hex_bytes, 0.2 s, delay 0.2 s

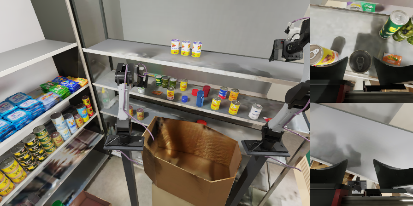R 683 363 891, 5 55 84, 100 0 -6, 87. L -119 719 1223, 20 49 85, 97 0 -23, 87. Camera 779, 0 60 80, 100 0 0

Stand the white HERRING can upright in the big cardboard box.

8008008008008008000007FF7FF803800800800000
